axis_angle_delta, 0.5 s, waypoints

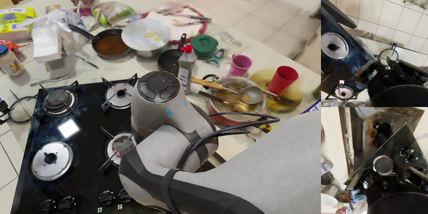R 384 55 154, 7 12 -99, -83 55 0, 69. L 518 570 147, 1 3 -100, 50 86 3, 30. Camera 148 2 748, 55 2 -84, 4 -100 0

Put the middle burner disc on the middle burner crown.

right position: 0.0 8.4 -0.7; rotation: -0.63 -0.24 -0.74 0.5; gripper: 5.7
left position: 2.9 6.4 -0.9; rotation: -0.15 0.09 -0.99 11.5; gripper: 3.0
